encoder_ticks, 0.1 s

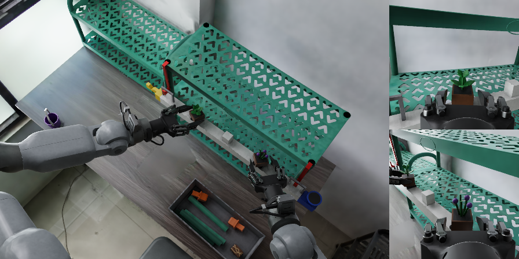R joints 20 41 -71 109 83 -13 17, 580 38 305, 62 63 -46, 74 -67 7, 61. L joints 9 -10 48 -103 -77 -8 -2, 589 290 297, 88 -41 -25, -41 -91 6, 61. Camera 155 -40 1320, 34 27 -90, 62 -79 0
2274,2517,1244,3287,2995,1897,2243,61,2154,1931,2595,874,1167,1955,2029,61

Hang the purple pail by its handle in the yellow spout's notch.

2277,2513,1245,3292,2997,1894,2244,61,2156,1937,2596,870,1166,1953,2030,61
